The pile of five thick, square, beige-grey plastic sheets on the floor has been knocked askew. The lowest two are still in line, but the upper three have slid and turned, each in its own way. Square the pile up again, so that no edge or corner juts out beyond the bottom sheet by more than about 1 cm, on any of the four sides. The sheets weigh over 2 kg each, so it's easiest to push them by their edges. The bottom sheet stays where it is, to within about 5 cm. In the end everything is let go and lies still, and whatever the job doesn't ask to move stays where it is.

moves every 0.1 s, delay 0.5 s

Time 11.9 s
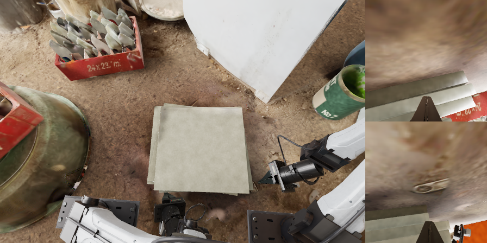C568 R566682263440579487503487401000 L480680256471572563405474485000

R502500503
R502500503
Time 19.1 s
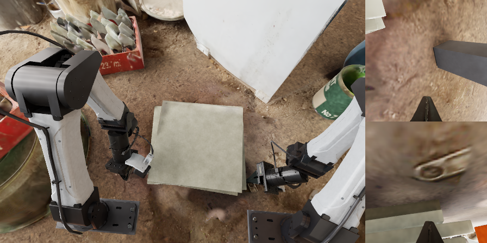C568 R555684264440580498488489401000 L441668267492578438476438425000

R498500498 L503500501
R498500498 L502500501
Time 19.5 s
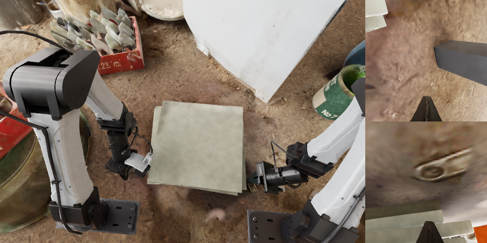C568 R555684264440580498489490401000 L441669267493578438477438425000

hold
hold
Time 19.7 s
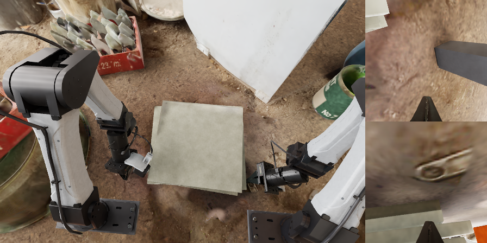C568 R555684264440580498489490401000 L441669268494578438477438425000

hold
R500502492497497501500 L501505502500494498500
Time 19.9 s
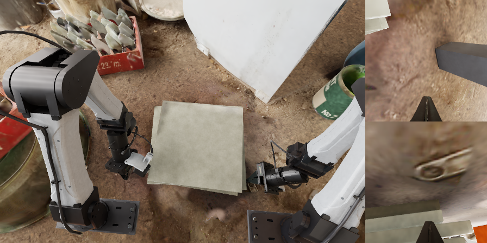C568 R554684264439580498489490401000 L441669268494578438477439425000

R501503485494493503500 L503510505500489496500
R497501487496494503500 L504516505499484493500
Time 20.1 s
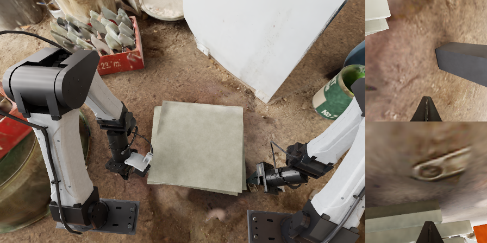C568 R554684264439579498489489401000 L442669268495578438476439425000

R493500492499495502500 L506518503498481491500
R484492491498499507500 L506516502498483491500
R477485489497502512500 L506512501498486492500
R469476487496505518500 L506506500498492495500
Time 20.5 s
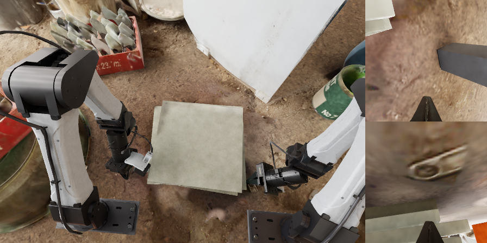C568 R554684262438578496490487401000 L442670269497579439478440423000

R460467483495507524500 L505502498498496497500
R454460481494509528500 L503501498
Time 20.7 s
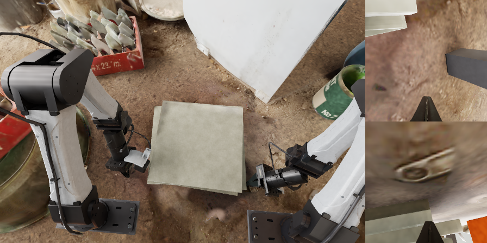C568 R554684261436577493492484402000 L442673270506579439483441421000

R449453479492511532500 L502500497
R447454478493512532500 L501500496
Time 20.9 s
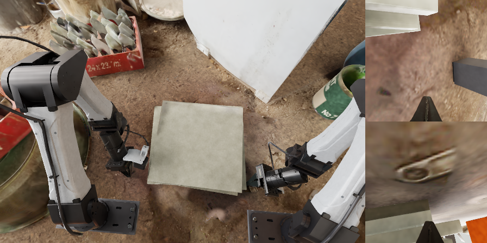C568 R554684261436577493493485401000 L442676270515578440488441420000

R449456482495513529500 L501500495
R452458485497513527500 L501500495
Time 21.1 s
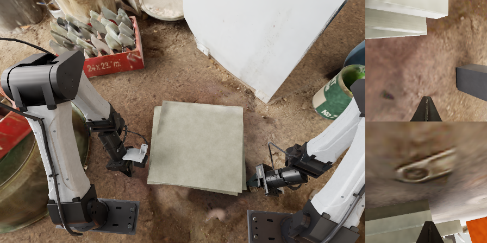C568 R554684261436577493493485401000 L442677270519578440490441420000

R452458485496514526500 L500500497
R452459485496514527500 L500499497
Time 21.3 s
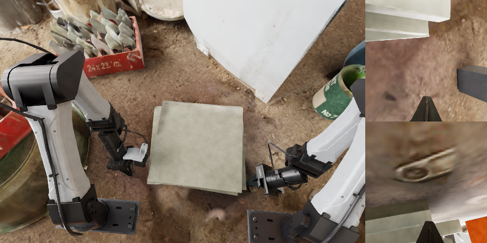C568 R553684260435576492493484402000 L443677271520578441490441420000

R452459485495514527500 L500499498
R452458486496514528500
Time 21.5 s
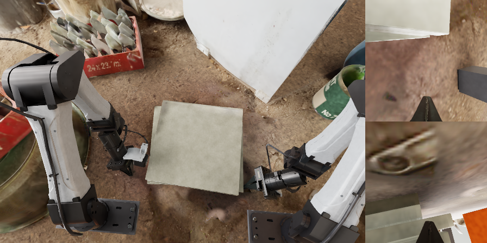C568 R551683258432573490493481402000 L443677271521578441490441420000

R500500500500500500500 L500500500
R500500500
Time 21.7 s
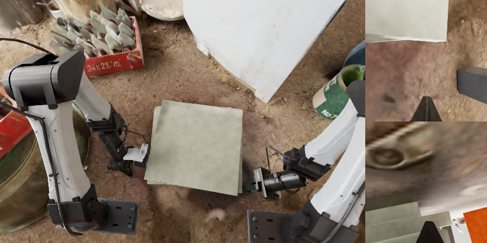C568 R549683257431572492493482402000 L443677270521577440490441420000

R496498499
R497498498
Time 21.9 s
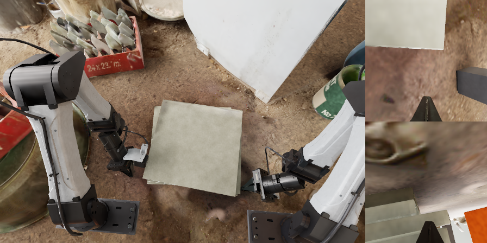C568 R548682257431572493492482402000 L443677270521577440490441420000

R497499498
R498499498
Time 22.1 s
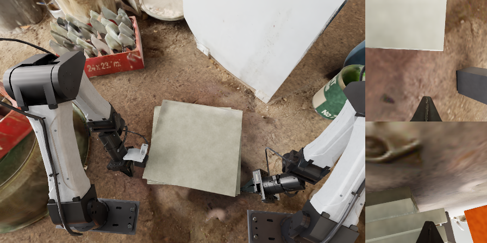C568 R549682257431572493491482402000 L443677270521577440490441420000

R498499497
R498499497
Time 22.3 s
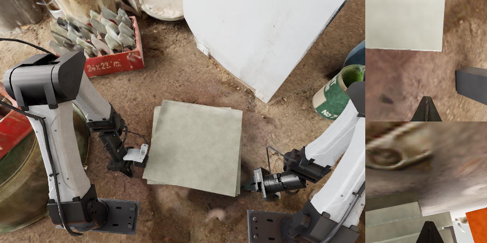C568 R549683258431572494491483402000 L443677270521577440490440420000

R498499497
R498499498
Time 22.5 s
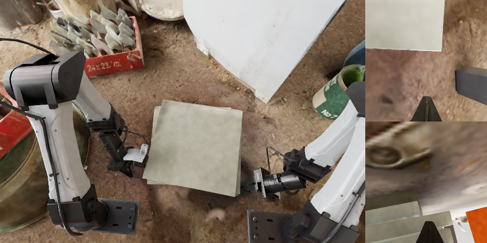C568 R549683258431572494491483402000 L443677270521577439490440421000

hold
hold
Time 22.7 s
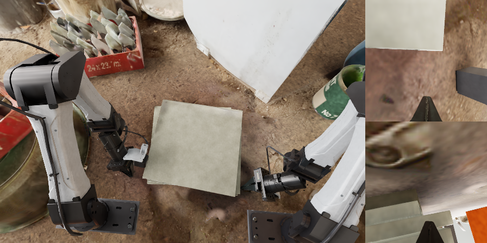C568 R549683258431572494491483402000 L443677270521577440490440420000

hold
hold
R509500499
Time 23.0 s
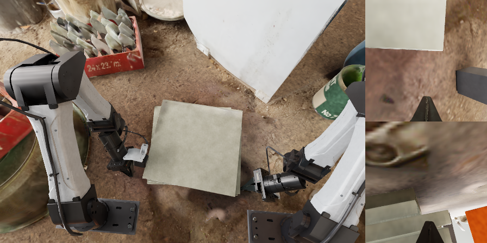C568 R549682257431572493491482402000 L443677270521577440490440420000

R518499498
R521497503506495497500 L507501499501501500500
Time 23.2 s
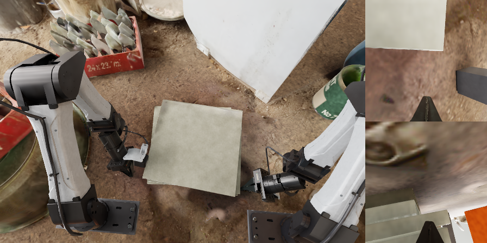C568 R549682257431572493492482402000 L443677270521577440490440420000

R522499511514488494500 L513502498500502501500
R522493519523479491500 L519503496
R523488524529474490500 L522503495500502501500
R523485526532471489500 L519502495
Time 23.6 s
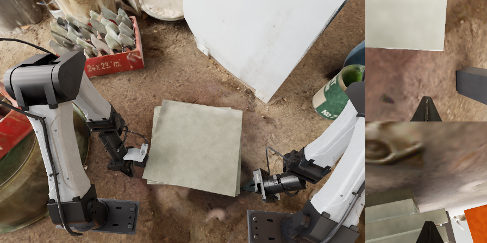C568 R549681256429570493491480402000 L443677270521577440490440420000

R519483521532469489500 L516501495
R516484519532469489500 L514500494
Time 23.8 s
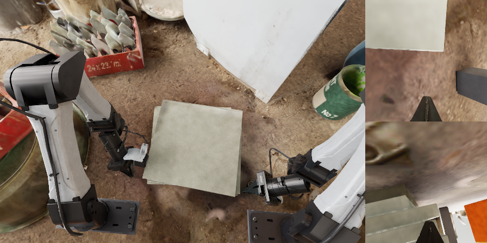C568 R550680255428570493491481402000 L444677270521577440490440420000

R515484520532468489500 L514500495500499499500
R514485522533469488500 L517498496499497495500
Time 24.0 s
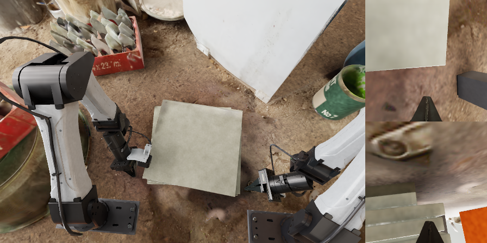C568 R553679259431573496499493400000 L446678270519577439489440421000

R513486524534469488500 L520496498499495491500
R512487525534470488500 L522494499499495489500
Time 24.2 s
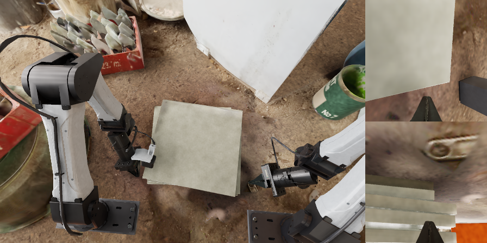C568 R556676264435576500512510401000 L449678270519577439489440420000

R511488528534470488500 L527493500499493487500
R510489531535470489500 L531493499499492487500
